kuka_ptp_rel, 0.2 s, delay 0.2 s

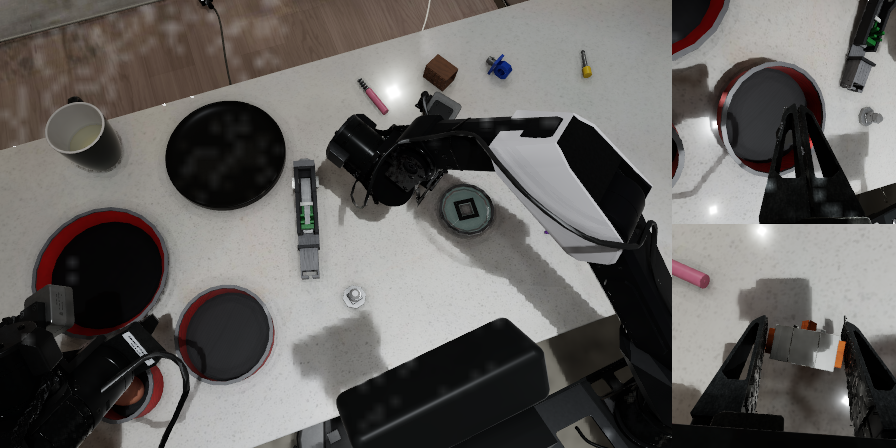R joints 31 126 -101 37 -54 85, 456 -216 53, 45 -56 -70, -84 -52 -12, 43. L joints -13 77 -49 6 -12 -21, 334 226 162, 52 -41 -75, -4 -89 46, 0. Camera 186 51 718, 29 -13 -95, -41 -91 0

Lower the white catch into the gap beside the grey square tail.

R: PTP_REL {A1 1.57, A2 -0.36, A3 -0.42, A4 0.98, A5 -0.31, A6 -1.70}
R: GRIP(0.0)
